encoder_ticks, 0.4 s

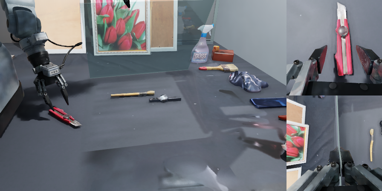R joints 0 88 -54 90 131 0 66, 443 260 348, 35 43 -83, 5 -90 -44, 3. L joints 64 -36 43 -102 -32 18 -15, 175 114 44, 30 -39 -87, -79 -62 0, 54. Camera 352 -604 460, 14 86 -49, 99 -16 0
2045,3048,1430,3067,3538,2048,2798,3,2779,1640,2537,888,1681,2255,1881,54

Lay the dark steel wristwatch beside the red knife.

2045,3048,1430,3067,3538,2048,2798,0,2812,1647,2486,876,1631,2163,1798,55
